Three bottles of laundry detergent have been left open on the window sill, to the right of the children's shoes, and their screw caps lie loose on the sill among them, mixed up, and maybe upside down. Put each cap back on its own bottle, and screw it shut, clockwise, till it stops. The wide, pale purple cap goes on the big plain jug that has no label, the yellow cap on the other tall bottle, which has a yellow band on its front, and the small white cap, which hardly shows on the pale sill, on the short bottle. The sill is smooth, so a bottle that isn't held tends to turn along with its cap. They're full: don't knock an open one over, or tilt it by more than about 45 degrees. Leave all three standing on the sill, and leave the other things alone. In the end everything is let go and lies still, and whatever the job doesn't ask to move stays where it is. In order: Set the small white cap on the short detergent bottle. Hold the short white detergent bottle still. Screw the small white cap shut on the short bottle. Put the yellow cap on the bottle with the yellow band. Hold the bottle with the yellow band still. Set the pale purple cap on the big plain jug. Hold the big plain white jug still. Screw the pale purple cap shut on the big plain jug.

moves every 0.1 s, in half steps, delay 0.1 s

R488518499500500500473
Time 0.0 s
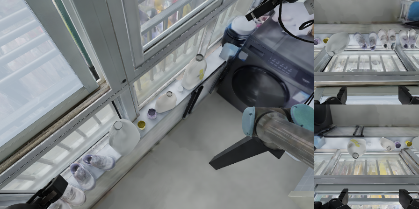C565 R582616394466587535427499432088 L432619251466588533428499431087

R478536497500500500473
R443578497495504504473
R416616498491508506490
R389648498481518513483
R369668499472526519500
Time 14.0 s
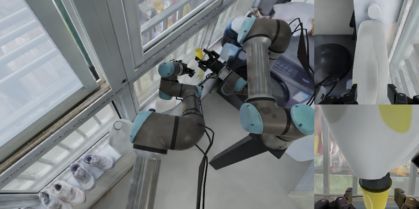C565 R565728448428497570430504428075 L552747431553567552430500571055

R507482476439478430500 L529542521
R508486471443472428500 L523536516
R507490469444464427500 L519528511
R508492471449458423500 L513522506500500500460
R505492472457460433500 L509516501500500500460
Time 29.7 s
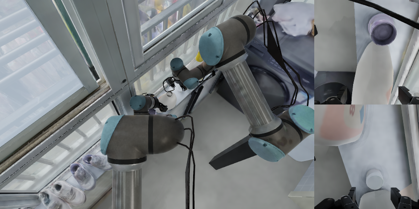C565 R543793426520597512452500588064 L506774384540583540429501571087

R497524505
R499512502
R500506500
hold
hold
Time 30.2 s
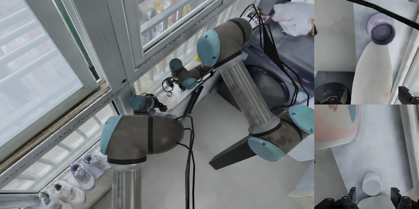C565 R542797427520597510454500589064 L506774384540582540429500571087

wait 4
R500506500 L500506503
R502514501 L501512506501496498500
R503530502 L505528513
R505544506 L511542520501494498500
R507552507 L516550523
R509556509 L522552525
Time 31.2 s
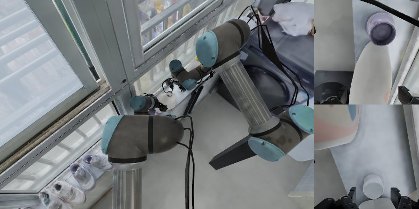C565 R543800427521597510454501589064 L506776385540582541428500569087

R509546509 L519544521
R507538507 L516534516
R504524505502500501460 L510524510500498500460
R502514504502500501460 L507514505500500500460
R500508503502500501460 L505508503500500500460
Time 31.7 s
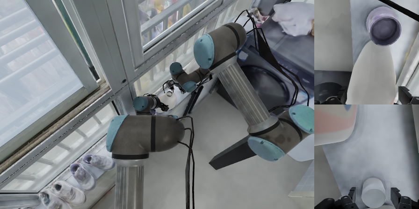C565 R544807427521597510454501589064 L508782388539582542427500569087

R500504503 L503506502
R502502501500500500460 L503504500500500500460
R502500501500500500460 L503504500500500500460
R502500501500500500460 L503504500500500500460
R502500501500500500460 L501504498500500500460
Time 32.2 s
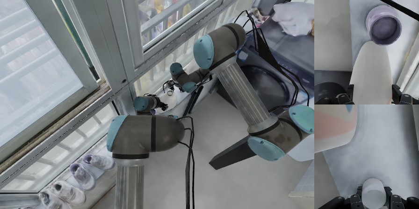C565 R544808428520597511454500589041 L509782389539582542427500568066

L501504498
L501504498
L501504498
L501504498
L501504498
L501504498
L501504498
L501504498
L501504498
R501482498 L502504497
R500466497 L502504497
R495418489500478500490 L502504497
R491376481499456502490 L501504498
R491338460500422503490 L500504497
R490312442500398503490 L500504497
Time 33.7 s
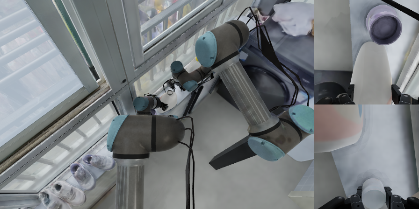C565 R544800427519597512447500585041 L509782389539582542427500568064

R489300419503378502490 L501502498500500500460
R486298402503366502490 L501502498500500500460
R470304386503358502490 L501502498500500500460
R453310375503352502490 L501500498500500500460
R422332374503352502490
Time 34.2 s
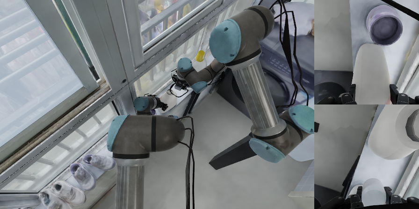C565 R542771415507598521408499538041 L509783389539582542427500568059

R396352376503354502490
R385392395503370502490
R383424413502386504490
R403462437502412504490
R421488457500432503490
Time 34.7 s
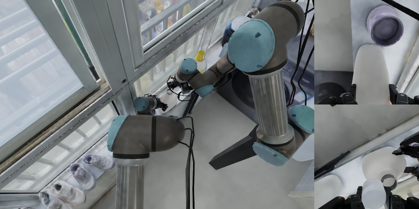C565 R527752399490597521405497469041 L509783388539582542427500568057

R447498475502456501490
R466502486502474501490
R481504492500486500490
R491502496500494500490
R494500498
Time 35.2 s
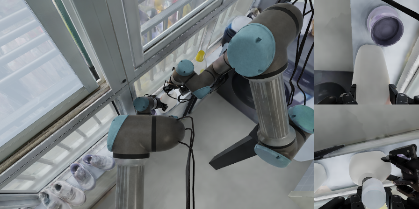C565 R519751395485597519415497448041 L509783388539582542427500568057

hold
hold
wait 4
R502500504500492500490
R503500507498486499490
R502504514498470496490
